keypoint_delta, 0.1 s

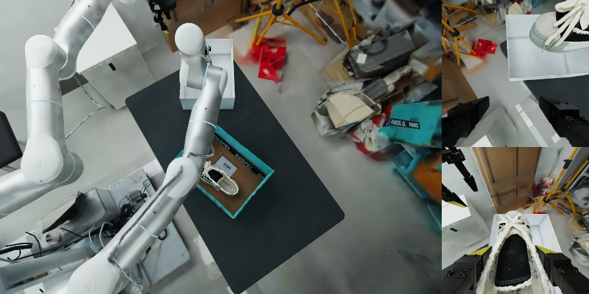R -110 1015 752, -3 86 51, 100 3 1, 72. L -269 1044 932, 17 98 -6, -4 -5 -100, 84. Camera 1309, 0 96 26, 100 0 0

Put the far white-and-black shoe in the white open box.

R504519498546504496464499496 L500500500500500500500500500
